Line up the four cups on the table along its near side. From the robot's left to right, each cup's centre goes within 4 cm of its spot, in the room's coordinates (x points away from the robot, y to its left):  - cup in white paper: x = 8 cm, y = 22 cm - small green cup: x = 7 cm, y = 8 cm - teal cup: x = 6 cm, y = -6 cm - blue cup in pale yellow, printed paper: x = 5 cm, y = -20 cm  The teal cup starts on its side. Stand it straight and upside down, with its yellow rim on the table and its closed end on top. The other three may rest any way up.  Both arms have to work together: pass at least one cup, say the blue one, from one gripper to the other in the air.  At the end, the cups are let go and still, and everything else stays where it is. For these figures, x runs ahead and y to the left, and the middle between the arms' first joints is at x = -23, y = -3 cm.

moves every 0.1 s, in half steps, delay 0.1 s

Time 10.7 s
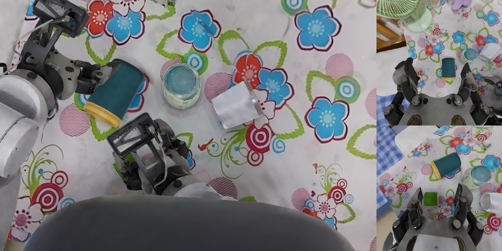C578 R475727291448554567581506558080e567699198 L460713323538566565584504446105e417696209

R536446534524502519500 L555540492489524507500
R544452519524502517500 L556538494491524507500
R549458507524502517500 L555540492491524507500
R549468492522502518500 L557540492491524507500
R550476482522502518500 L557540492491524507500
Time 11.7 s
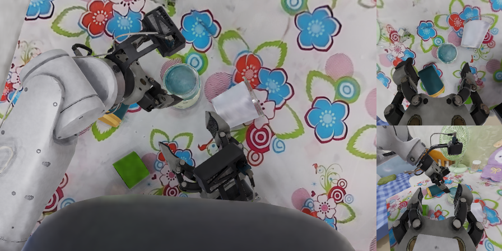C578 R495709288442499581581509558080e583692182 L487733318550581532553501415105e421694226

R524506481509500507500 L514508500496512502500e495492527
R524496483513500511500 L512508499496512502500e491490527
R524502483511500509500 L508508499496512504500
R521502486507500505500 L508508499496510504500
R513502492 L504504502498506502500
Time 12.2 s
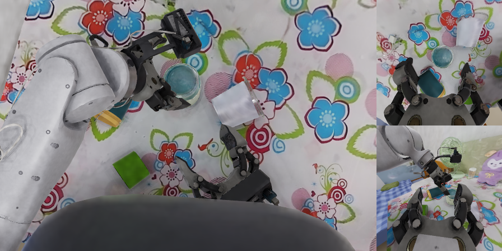C578 R500709284442487581580510559080e585690179 L490735317550583525545500410105e421692232

R511502493502500504500 L504502500498504502500
R511498493505500506500 L504502500498504502500
R513502490504500504500 L506502499496506502500e490492519
R513500492506500503500 L506502499496506500500e486490520
R513500492504500504500 L500504502498506502500
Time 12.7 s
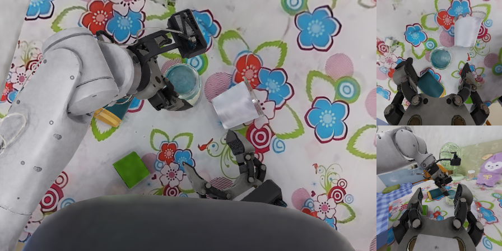C578 R503708282443481580580511559080e586689178 L491735317550584520541498409105e420691235

R509502495
R504502498
hold
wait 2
L508514497
L514528496
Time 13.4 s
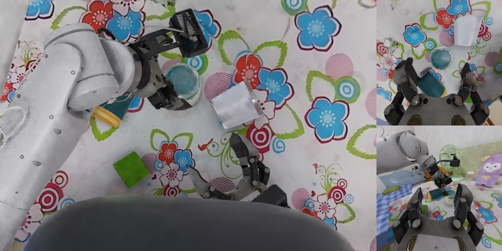C578 R504708282443480580580511559080e586689177 L492737317550584520539498408105e420690236

L516536496
L512540499
L510540501
L510538503
L510532503
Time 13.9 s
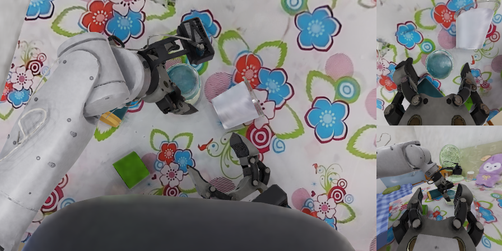C578 R504708282443480580580511559080e586689177 L495746317550584520539498408105e422691236

L510528503
L508520501500502500481
L506514501500502500481
L504506502500500500460
L502500500500500500460
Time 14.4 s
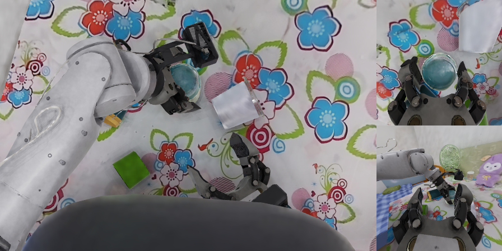C578 R504708282443480580580511559080e586689177 L496751318550584519539498408076e423690237

L502498500500500500460
L502498500500500500460
L502498502500500500460
hold
L502474500
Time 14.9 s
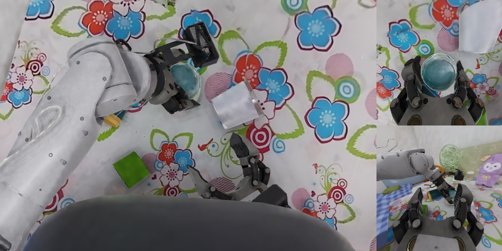C578 R504708282443480580580511559080e586689177 L496751318550584519539498408076e424690238

L502452498496498498490
L502436502489496491490
L498436502483496488490
L491434505476496487490
L487436506474496485490e482476540
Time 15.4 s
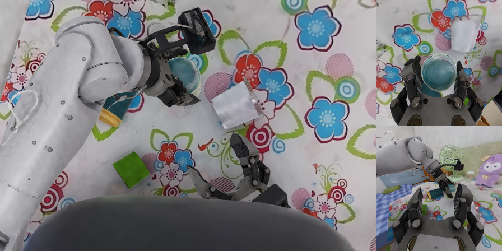C578 R504708282443480580580511559080e586689177 L496737316555583508540482410076e423689241

L479440506472494485490e468472542
L466446504473494489490
L473446497479496490490
L481446490483496492490e464480518
L491468493491498495490e467484514
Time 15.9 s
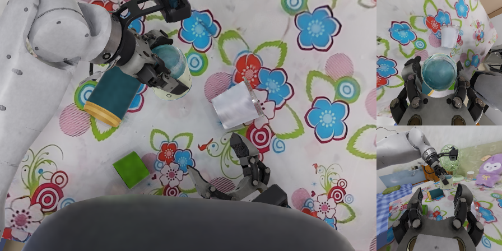C578 R504708282443480580580511559080e586689177 L491723314565575492540457419076e419684247

L492492501
hold
hold
hold
R487492511504502502524 L503486490491498495490
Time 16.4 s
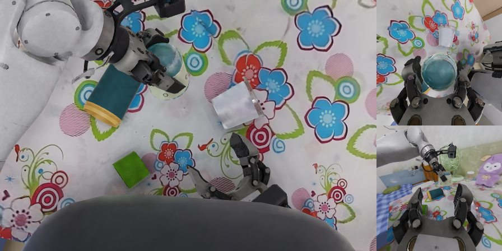C578 R504708282443480580580511559080e585690178 L490722315565576492540457419076e414682249

R474484523506504503524 L506472477483496492490
R465478532507504505516 L503466475477496489490e467480514
R462476534509504507500 L503466475472496487490e462474518
R462476538511504507500 L500470478470494487490
R464476540509506507500 L501472476468496487490
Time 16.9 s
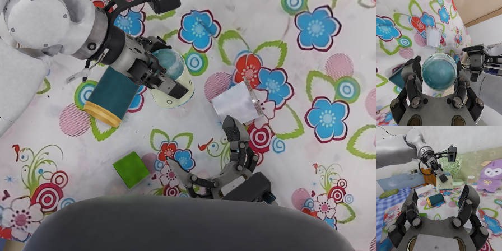C578 R496704289446473580581510558104e578694182 L492713308574564479536436432075e410679251

R470476542509506507500 L501470476468496485490e475480511
R470478540507504507500 L499470476468494487490
R475484533 L499472476468494487490
R481486526 L503470473468496485490
R488492517 L501474474475496489490
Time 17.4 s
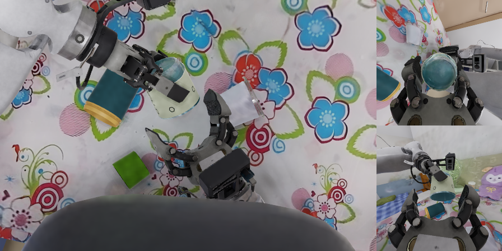C578 R491700297450468580582511556104e570698189 L493704301583544466528415456075e405676252

R489494513 L503472475481496492490
R493496507500500500460 L502482484489498495490e480490500
R496496502500500500460 L499496494e483486506
R498498500502500500460 L496504498
R500498500502500500460
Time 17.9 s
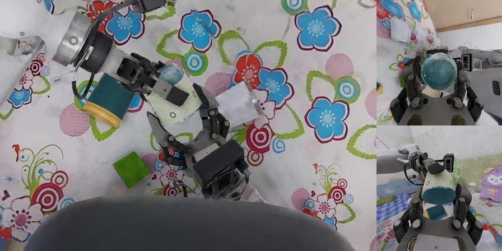C578 R489700299450468580582511556075e569699190 L494700298585538464525410464075e402675252

R500498500500500500460
R500498502500500500460
L500502498498502502524
L500502498498502502525
L500500500500500500521
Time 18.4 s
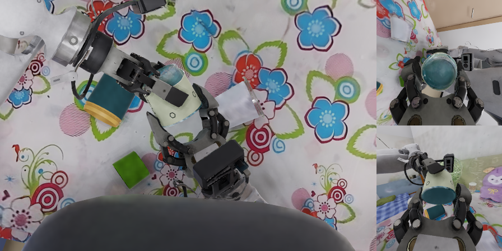C578 R489700299449468580582511556075e569699190 L494700297585538463525410464094e402675252

L500500502500500500505
hold
hold
hold
R511506487493500495490 L485492508
R521516473485498488490 L469484513
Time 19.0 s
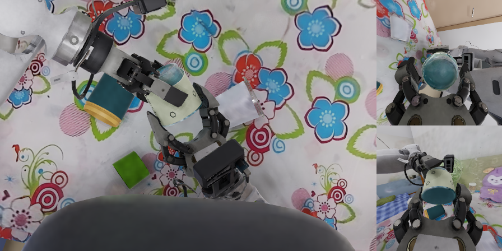C578 R490700298449470581582510556075e571697189 L493700297584538463525410464098e401673253

R532526466476498481490 L453476525
R539530468471498477490 L445474528502498502500e456452517
R541528467469496477490 L439492533504498514500
R543528469469496475490 L439508535507498523500
R543528471471496475490 L448524536507496529500
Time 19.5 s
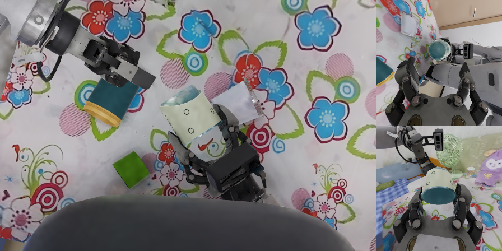C578 R499707291444502583583509555075e584691182 L480697304582545464532413462098e395665256

R543526471471496475490 L452536536508496535500
R543528471471498475490 L459544533508498535500e491456525
R541526473471498477490 L464548534510498535500e495456525
R539528473469496477490 L464554534510498537500
R542526475471496475490 L467552530510496535500
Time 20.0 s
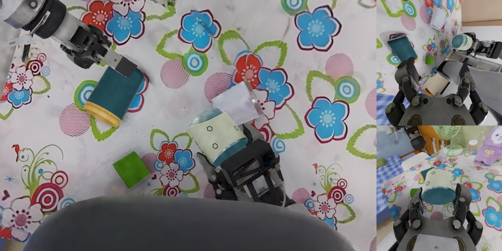C578 R510715284446537576583507555075e596683181 L468710313563572471559431457098e393656262

R544526475471496475490 L473552529510496533500
R544526477471496475490 L473554529508498533500e517472526
R542524479473496475490 L477546527508498533500e519466528
R542524479473498475490 L475538525510498537500
R542526479471498477490 L482530518510498535500
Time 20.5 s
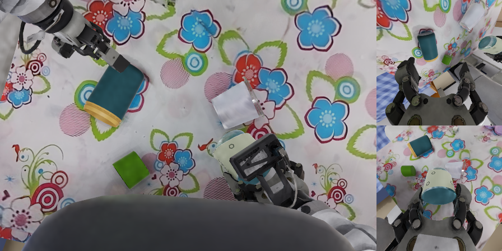C578 R520723278457568559583503556075e602678185 L460723320538590479578457455098e397650267

R540526479471496477490 L489522513508498533500
R540526481471496475490 L495514509507500527500e520474520
R540526481471496475490 L499510506506500519500e516470518
R538528482471498477490 L496504504503500512500
R536530482471498477490
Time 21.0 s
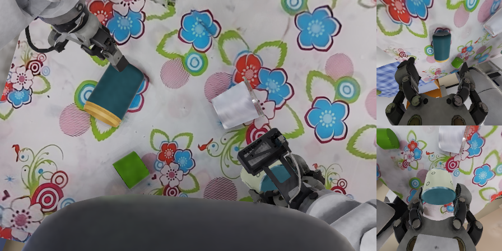C578 R531731271473589536582501558075e603678193 L458727322518597484586477454098e401646271

R534534482471496477490
R530532485473496479490
R517520492483498488490e505490544 Le499478506
R510518497485498488490e506488550 Le499474508
R520524496482498482490 L494500505
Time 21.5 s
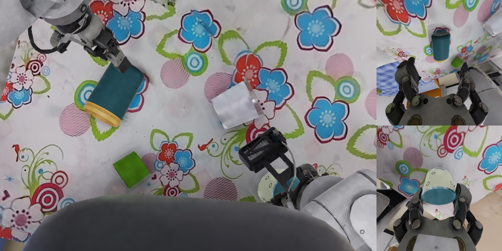C578 R538737267488598515580501560075e601679204 L459726322518597484586476454098e402644272

R512524497482498486490 L496500504
R502514500489500493490e502488538
R500512502489500491490e511468563
R506512501486498485490 Le500480504
R509512507486496483490 Le501478506
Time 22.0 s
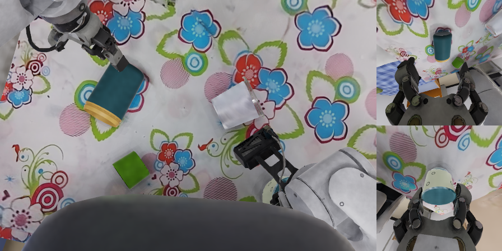C578 R539742266498600501580501560075e601675217 L459727322519597484586476454098e402641272

R503510506489498487490 L496500502
R503510506487498487490
R502510504482496486490
R503506508491498489524e489462560
R503504508499498494524 Le500484504
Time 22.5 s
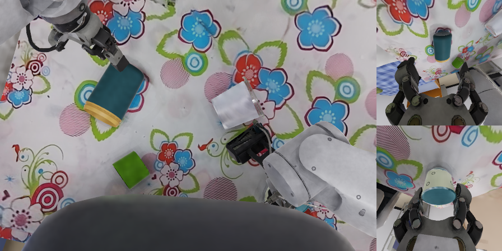C578 R539744266508599488579501561077e600668232 L458727322518597484586477454098e402639273

R505504506502498498521 Le500484504
R500502500500500500505 L496498500
hold
hold
hold
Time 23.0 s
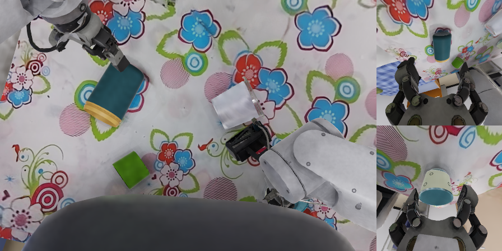C578 R540745267509599489579500561098e600664234 L458726322518597484586477454098e404638274

hold
R500474500 L510516497501500506508
R500448502 L520532496499500510508
R513432513507498507500 L527538491498502514505
R530432517511496511500 L521538492496502517500
R538440512511498511500e549438472 L519532492498502514500
R540442514514496515500e554432458 L513536492498500516500
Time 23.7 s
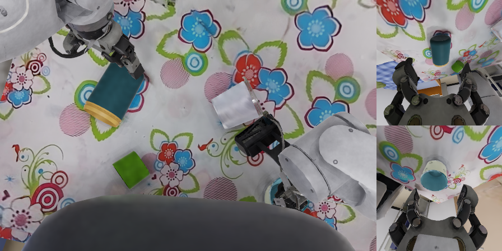C578 R542731268502600492578503562098e607656230 L463734321507598483588486454106e413640276

R548440517516494518500 L511540491498502518500e559510509
R548446513516498518500 L511538491498502516500e557508508
R541454509514500517500 L504542496498502514500
R537458508514498517500 L500550498498500514500
R525474505509498509500 L497556490497500508500
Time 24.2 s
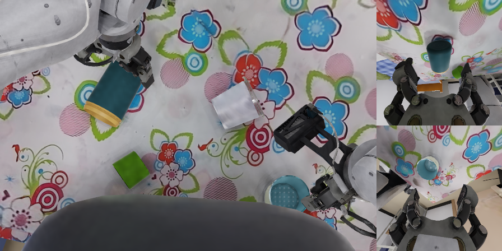C578 R552719271485599505574508567098e617645218 L465744320493598482588497453106e425644277

R514490500 L497552490
L493542495
L497534494
L500524496500500502484
Re500488504 L498518496500500502484
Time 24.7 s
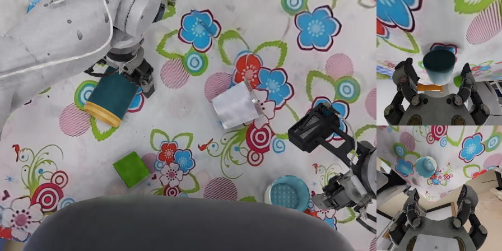C578 R553718271484599506574508567098e619643214 L465753319492598481588498453101e431650275

Re500488504 L498510498500500500460
L498504498500500500460
L500502498500500500460
L500502498500500500460
L500502498500500500460
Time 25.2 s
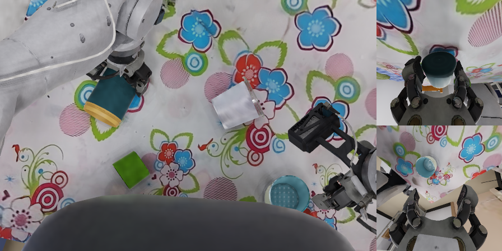C578 R553717271484599506574508567098e619642214 L465754319492598481588498453074e430650275

L500502498500500500460
L500478500506502495490
L500458500509504491490
L498464502507504493490
L504468502509504491490
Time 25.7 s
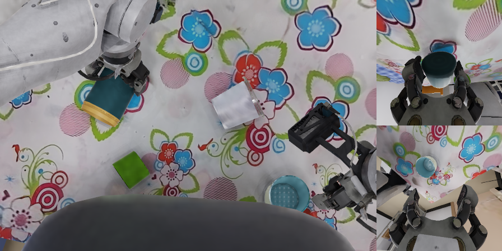C578 R553717271484599506574508567098e619642214 L464749319496599486588497452074e423646276

L510470497511504489490
L506468499513504489490
L506476497509504493490
L508482495506502495490
L512486497506502495490
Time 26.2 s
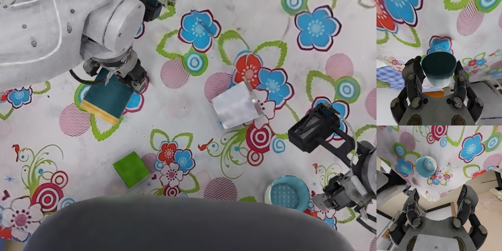C578 R553717271484599506574508567098e619642214 L466743318503600494586494449074e413642276

L510488497506502495490
L509490495504502496490
L509490495504502496490
L510490497504502496490
Re501490506 L508492499
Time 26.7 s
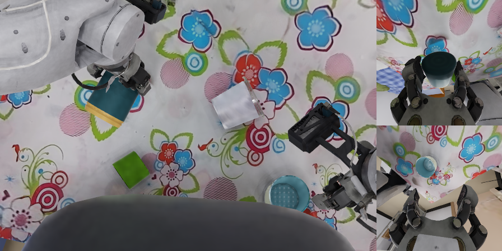C578 R553717271484599506574508567098e619641214 L469741316507600497585493448074e410640275

Re501490506 L504496502
hold
hold
hold
hold
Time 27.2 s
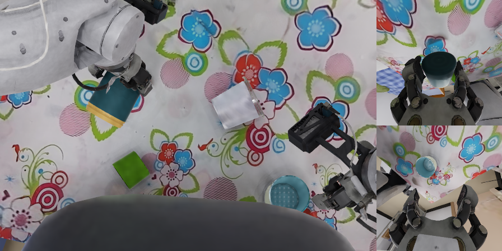C578 R553717271484599506574508567098e619640214 L469741317507600498585493448074e408640275

L517494492509502493490
L532490482517504486490
L549488466520508480490
L556488462525510475490
L559486455527512473490
L557486453525510475490
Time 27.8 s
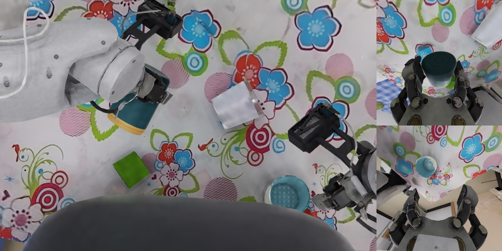C578 R553717271484599506574508567098e619640214 L482737312526595519580490441074e401642271

L555488450525510475490
L554488446525510473490e466542468
L548490440525510473490e468546465
L547492438525510473490
L541494433525510473490
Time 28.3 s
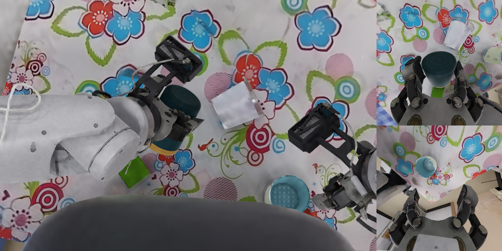C578 R553717271484599506574508567098e619640214 L496732301549578539572489431074e393650264

L536496430525510475490
L530498426525510475490
L530498424525510475490
L524506427522508477490
L523510435520508480490e497552458
